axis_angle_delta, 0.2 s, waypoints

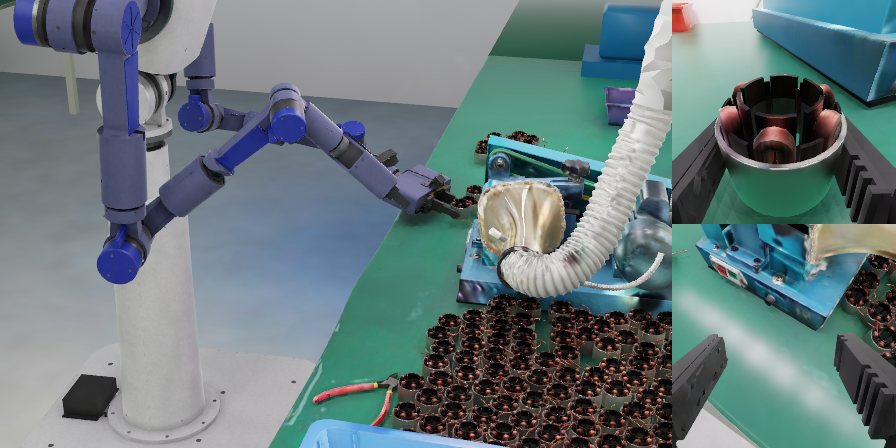R 497 -165 204, 61 37 -70, 52 -85 0, 50. L 594 200 35, 89 -42 -21, -42 -91 0, 39. Base. Camera 667 -1734 842, -16 90 -40, 98 17 0

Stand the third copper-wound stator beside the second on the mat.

right position: 0.0 0.0 0.0; rotation: -0.02 0.62 0.78 0.7; gripper: 5.0
left position: 0.0 0.0 -1.6; rotation: 0.96 -0.28 -0.10 0.5; gripper: 0.0
base: 0.0 0.0 0.0
